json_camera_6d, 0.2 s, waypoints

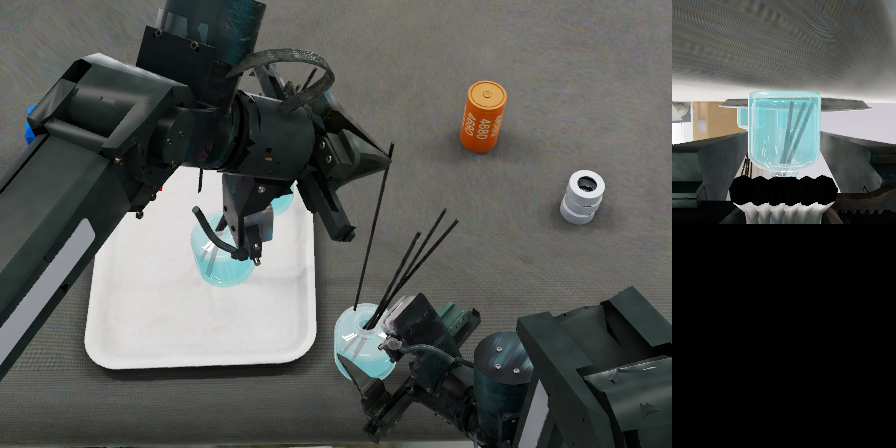R 34 121 921, -72 -38 58, -66 63 -40, 68. L 33 -50 682, 75 10 66, 36 77 -52, 2. Camera 879, 0 -55 -83
{"right": {"position": [0.034, 0.121, 0.921], "rotation": [0.215, 0.672, 0.708, -0.661, 0.634, -0.402], "gripper": 0.068}, "left": {"position": [0.033, -0.050, 0.682], "rotation": [0.561, -0.627, -0.541, 0.360, 0.773, -0.522], "gripper": 0.002}}

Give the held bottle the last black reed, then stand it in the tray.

{"right": {"position": [0.034, 0.123, 0.922], "rotation": [0.224, 0.682, 0.696, -0.661, 0.631, -0.406], "gripper": 0.055}, "left": {"position": [0.046, -0.044, 0.691], "rotation": [0.563, -0.623, -0.543, 0.356, 0.776, -0.521], "gripper": 0.000}}
